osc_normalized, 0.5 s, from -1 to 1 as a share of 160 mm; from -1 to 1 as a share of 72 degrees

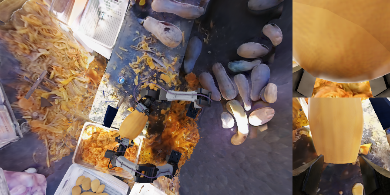R 376 -32 150, 27 83 -49, 95 -32 -3, 70. L 412 185 26, 10 -90 -43, -99 -10 -4, 87. Camera 328 -4 1307, 5 -12 -99, -92 -39 0

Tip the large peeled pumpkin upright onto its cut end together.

[-0.001, 0.003, 0.001, 0.000, 0.000, 0.000, -0.61, 0.000, -0.001, -0.001, 0.002, 0.002, -0.003, -1.00]
